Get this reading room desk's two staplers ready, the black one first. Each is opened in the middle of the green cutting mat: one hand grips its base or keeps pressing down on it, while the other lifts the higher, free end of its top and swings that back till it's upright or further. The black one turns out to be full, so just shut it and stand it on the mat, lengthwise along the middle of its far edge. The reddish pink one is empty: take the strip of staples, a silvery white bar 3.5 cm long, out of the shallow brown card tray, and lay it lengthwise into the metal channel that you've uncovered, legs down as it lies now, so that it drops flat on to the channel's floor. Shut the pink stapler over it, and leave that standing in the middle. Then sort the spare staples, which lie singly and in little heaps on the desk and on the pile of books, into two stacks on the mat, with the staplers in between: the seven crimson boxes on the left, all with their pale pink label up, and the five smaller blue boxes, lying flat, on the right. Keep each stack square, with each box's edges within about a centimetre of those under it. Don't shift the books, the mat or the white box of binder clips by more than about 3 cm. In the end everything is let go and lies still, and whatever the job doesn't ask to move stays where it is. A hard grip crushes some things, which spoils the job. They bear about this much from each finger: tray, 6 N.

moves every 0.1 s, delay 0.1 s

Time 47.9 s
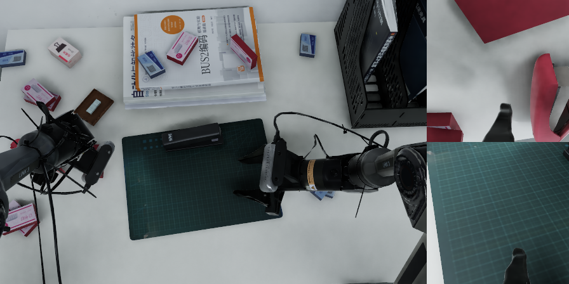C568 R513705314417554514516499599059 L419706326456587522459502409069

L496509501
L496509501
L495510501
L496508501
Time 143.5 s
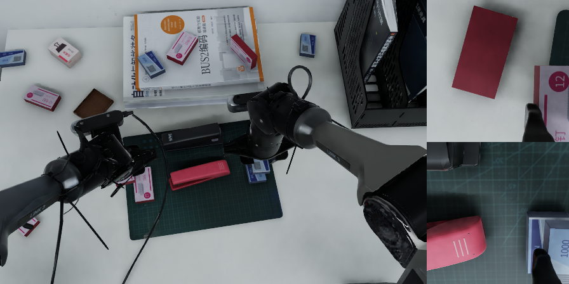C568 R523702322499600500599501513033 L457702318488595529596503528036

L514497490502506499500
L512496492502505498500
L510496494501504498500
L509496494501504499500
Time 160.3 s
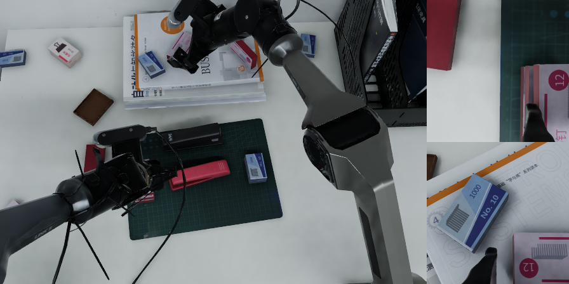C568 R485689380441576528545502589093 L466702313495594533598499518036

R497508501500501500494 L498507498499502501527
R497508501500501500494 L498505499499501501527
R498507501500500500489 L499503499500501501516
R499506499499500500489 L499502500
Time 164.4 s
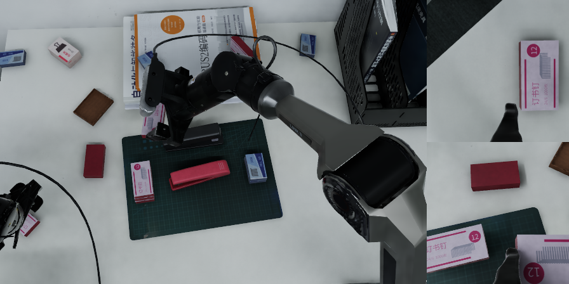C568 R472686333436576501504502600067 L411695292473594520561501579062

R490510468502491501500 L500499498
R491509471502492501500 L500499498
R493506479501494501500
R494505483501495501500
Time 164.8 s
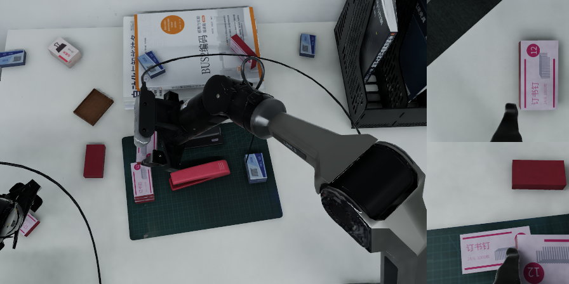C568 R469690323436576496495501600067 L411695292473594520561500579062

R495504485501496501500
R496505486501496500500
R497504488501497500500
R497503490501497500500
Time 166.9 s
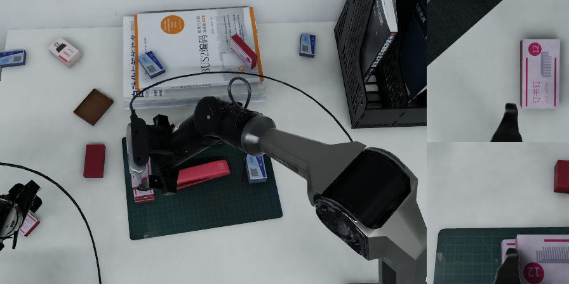C568 R467694314437577490486500599067 L411695291473594520560500580062

R494512491 L494526508
R496512495500499500500 L492530511
R498511499 L492529512
R499510500 L493527511
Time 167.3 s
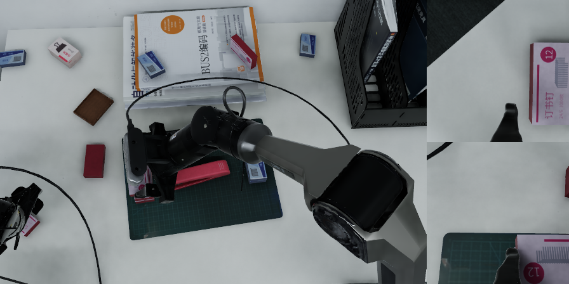C568 R465697311436576491484498599067 L409705292473595518560501580062

R500509500 L494521510
R500508500 L496518508
R500507500 L498512505
R501507500 L500507503
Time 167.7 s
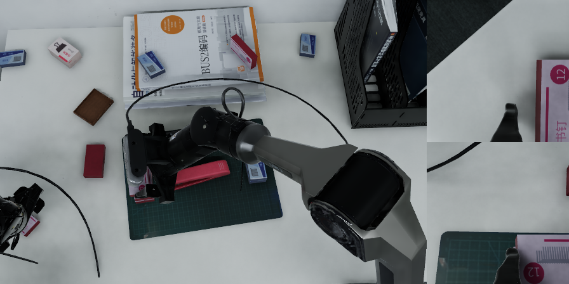C568 R465697311436576491484498599067 L407710294473594519560501580062

R501507500 L500503502
R501506499 L501502502
R501505499498500500527 L501502501500501500494
R500503500499500500527 L501502501500501500494
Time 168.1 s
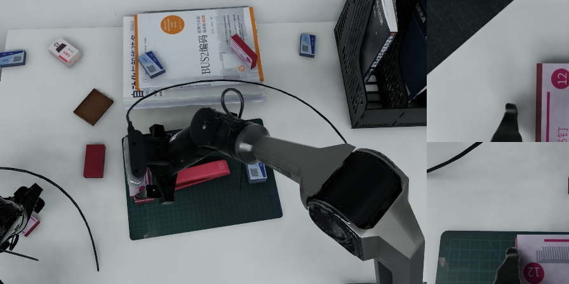C568 R465699311436576490484499599078 L407711294473594519560501580060

R500502500499500500516 L501502501500501500489
L501501501500501500489
L500501500500501500489
L500500500500500500489
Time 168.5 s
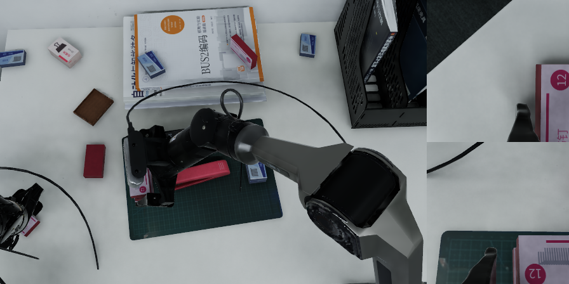C568 R465699311436576490484500599093 L407711295473594520560500580047

L500500500500500500489
L500500500500500500489
L500500500500500500489
L500500500500500500494
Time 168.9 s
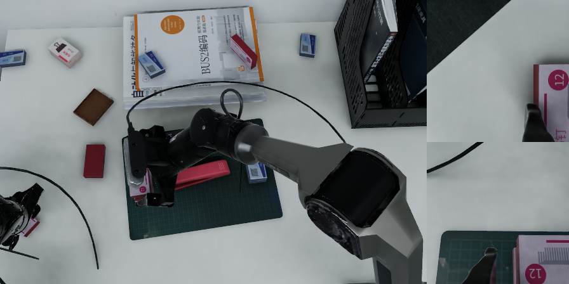C568 R465699311436576490484500599093 L407711295473594520561500580036

L500500500500500500494
L500500500500500500494
L500500500500500500505
hold
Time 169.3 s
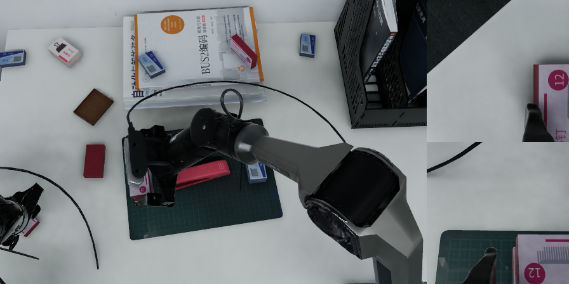C568 R465699311436576490484500599093 L407711295473594520561500580036

hold
R506491501
R513483501
R519476507501504498500
R522473512501508495500
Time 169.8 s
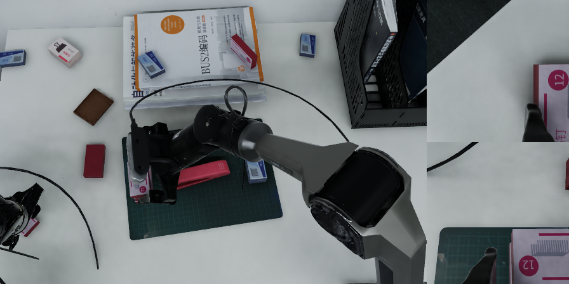C568 R467697312436576490485500599093 L407711295473594520561500580036

R518479519502514493494
R513484525502518492494
R507485530504521493489 L500490500
R504485533505522495492 L500479500
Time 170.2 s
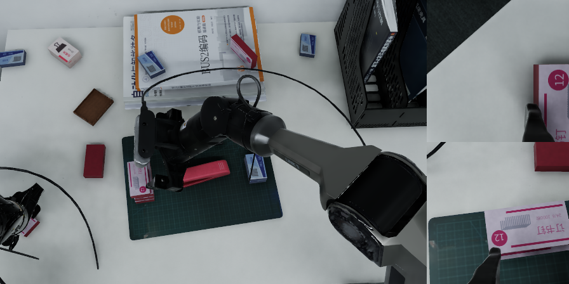C568 R473692320444582502504501600084 L407711295473594520561500579036

R503484534507523497491 L509471506502505500500
R502483533507523498494 L517468512504509500500
R502483533507523500492 L525472516505512500500
R501483534508523502494 L529476518505514499500
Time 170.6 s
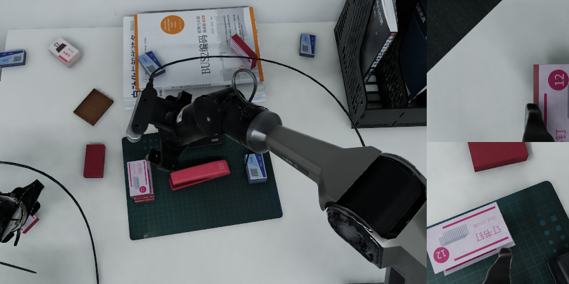C568 R475689330451585520530495595073 L411703297475594524567500574036

R501484534508523504491 L531480518504514499500
R500485533508523505493 L533481518504514499500
R500486533507522507492 L534482517503514499500
R500487533507522508495 L534482516503513499500
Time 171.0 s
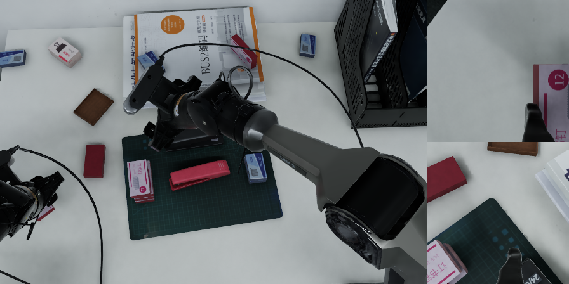C568 R476686341456581538555491583062 L421699302479593530579498562036

R500486533507521510500 L535483515502513499500
R499486533507520511500 L536485514501513499500
R499485533507518513500 L536487512500512499500
R498485533507517514500 L537489511500512499500
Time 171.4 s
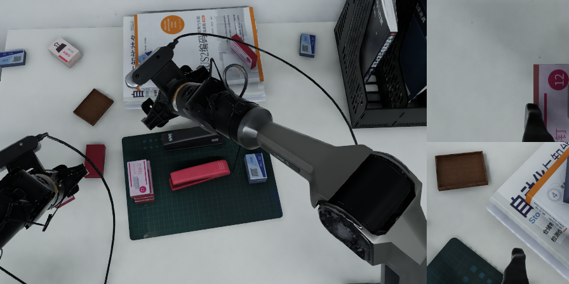C568 R476684350459576551572493569061 L430695306484593534586497550036

R499486529506514513500 L537490510500512500500
R499487524505511511500 L538490509499511500500
R498490515504506507500 L538490508499511500500
R496492508504502504500 L538491507499510500500
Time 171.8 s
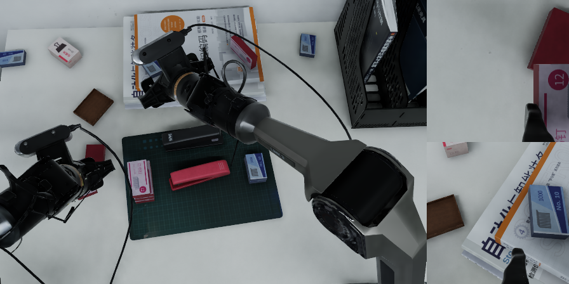C568 R477681359460568561584501554061 L443692310488593535593498537036

R496494503503499502500 L538492506498510500500
R495494502503498502500 L535493505498509500500
R496495501502498501500 L527494503499507499500
R496495501 L523495502499506499500
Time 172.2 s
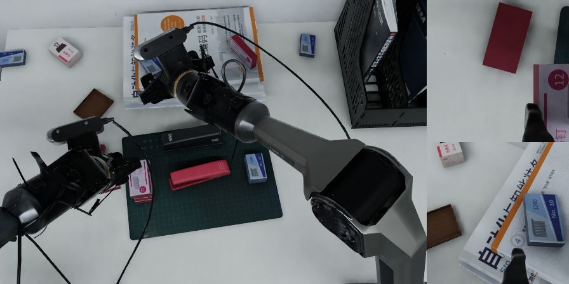C568 R477681359459567562584501554061 L453691312491594534596499527036

R497496501 L521496501499505500500
R498497501 L520496501499505500500
R498498500 L517495501499504499500
L514495501500503499500
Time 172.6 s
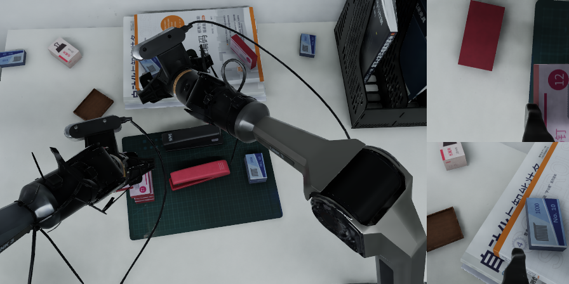C568 R476680359459566562584501555061 L458692313492594533598500522036

L514495501500503499500
L513496500
L513496500499502499500
L513496501499502499500
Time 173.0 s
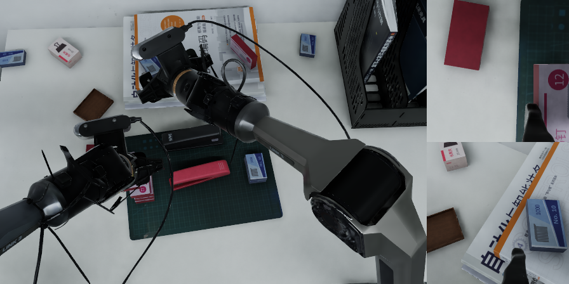C568 R476680359459566562584501555061 L462692313493594533598501519036

L510495501
L507495500
L505495500
L505495500
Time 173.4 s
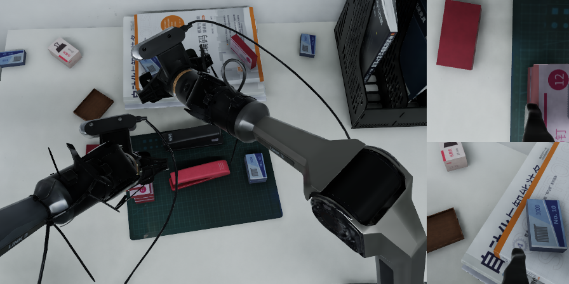C568 R476680359459566562584501555061 L463692313493594532598501518036

L504495500
L505495500
L504496501
L502497501
hold
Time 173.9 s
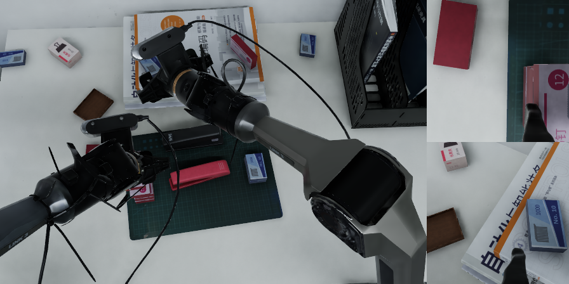C568 R476680359459566562584501555061 L464691313494594532598500518036

hold
hold
R497505506 L503505500501501500500
R493511512501500501500 L507510499
R490518517 L506514498
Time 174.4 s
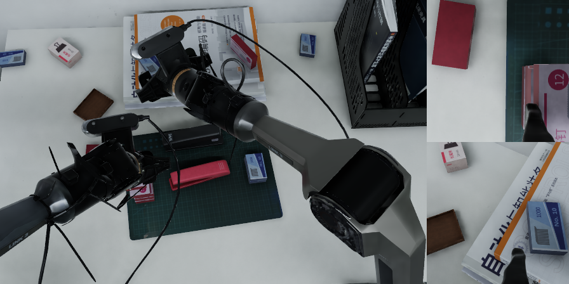C568 R475681361458566563583501555061 L465691313494594532599500517036

R489523520 L503516500
R490522521 L499513500
R491519520 L498510500
R493514516 L498508500
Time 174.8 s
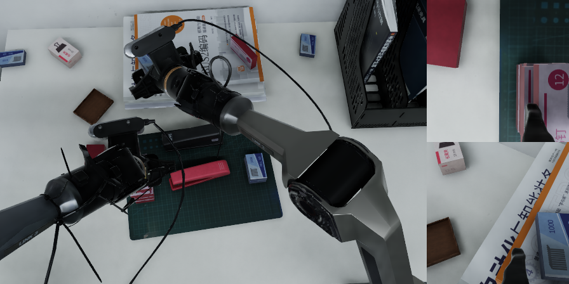C568 R470688367458565563583500555060 L466694313495594533599500517036

R494511513 L498507500
R497507508 L498506499
R500504505 L498506499
R502502502 L498505499
